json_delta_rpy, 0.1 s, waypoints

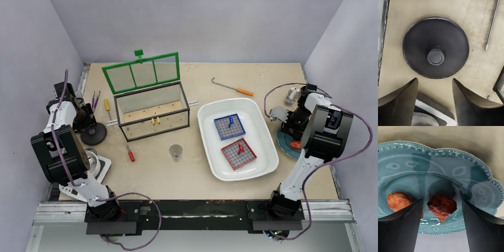R 324 -457 19, 0 0 -100, 93 -38 0, 57. L 320 437 73, 30 12 -95, 38 -93 0, 48. Camera -150 22 976, 47 0 -88, -1 -100 0

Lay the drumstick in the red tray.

{"right": {"position": {"x": -0.1, "y": -0.4, "z": -0.2}, "rotation": {"roll": 0.0, "pitch": 0.1, "yaw": -0.3}, "grip": 0.66}, "left": {"position": {"x": 6.6, "y": 1.5, "z": 2.8}, "rotation": {"roll": 0.6, "pitch": -1.4, "yaw": -0.1}}}
